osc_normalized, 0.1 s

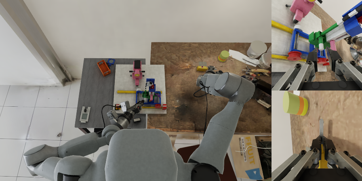R 684 -479 26, 66 -32 -68, -70 6 -71, 8. L 405 -13 134, 72 -50 -48, -1 -70 71, 19. Camera -7 4 1229, 40 2 -91, 1 -100 -1

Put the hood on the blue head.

[-0.001, -0.003, 0.014, 0.000, 0.000, 0.000, 1.00, 0.009, 0.002, 0.030, 0.013, -0.019, -0.038, 0.60]
